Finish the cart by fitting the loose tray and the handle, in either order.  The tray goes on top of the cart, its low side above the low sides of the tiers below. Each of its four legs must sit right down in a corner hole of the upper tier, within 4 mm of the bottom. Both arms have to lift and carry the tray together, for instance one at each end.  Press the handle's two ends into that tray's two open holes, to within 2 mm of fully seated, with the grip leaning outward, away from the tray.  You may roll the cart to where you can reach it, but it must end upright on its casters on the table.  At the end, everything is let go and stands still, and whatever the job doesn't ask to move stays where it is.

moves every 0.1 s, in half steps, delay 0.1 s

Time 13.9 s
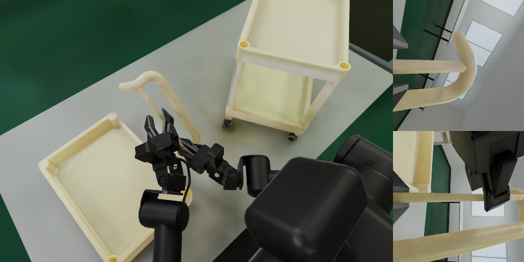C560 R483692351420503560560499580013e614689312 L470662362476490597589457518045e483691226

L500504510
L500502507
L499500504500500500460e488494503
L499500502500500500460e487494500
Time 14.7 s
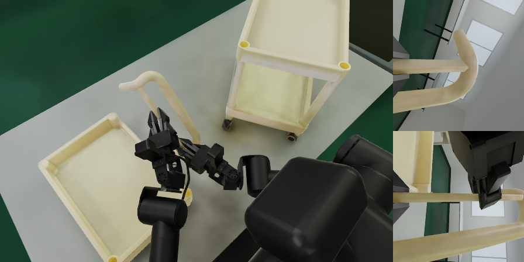C560 R483692351420503560560499580013e614689312 L469662364476490597589458517019e480689227

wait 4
R500500500500500500521
R500498500500500500521
R500498500500500500517
R500500500500500500505
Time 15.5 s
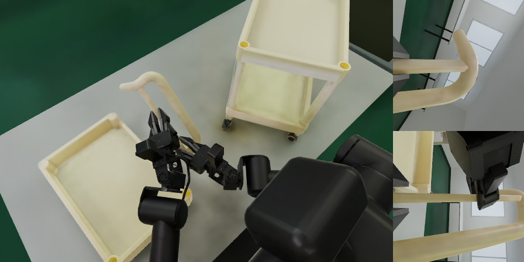C560 R483692351420503560560499580030e614688312 L470663364476491597589458518019e480689227

hold
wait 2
R522490484
R545480466
R552478461500498497500
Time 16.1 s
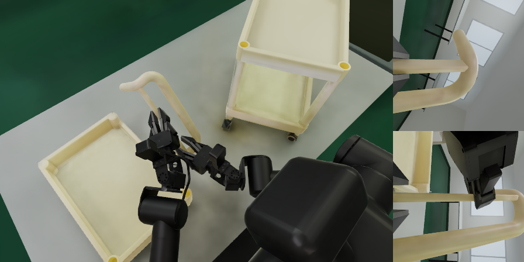C560 R486690349420502560560499580032e617687312 L470663364476490597589458517019e480689227

R548504456503488492500
R548526453508478489500 Le483492500
R540532463506480489500 Le481492498
R539532462506478489500
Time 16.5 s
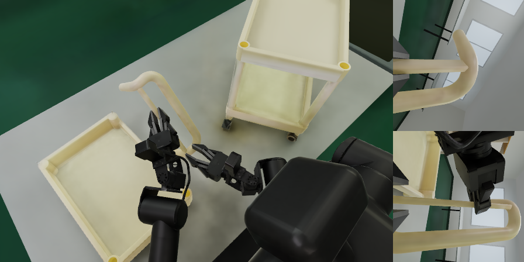C560 R496691341415505553552493585032e628681314 L469662364476490597589457517019e479689227

R541534456508474489500
R536532465508480489500e540466510
R536532462507480490540e534468508 L500504487493512500490
R542534457508476489540 L498506476486522499490
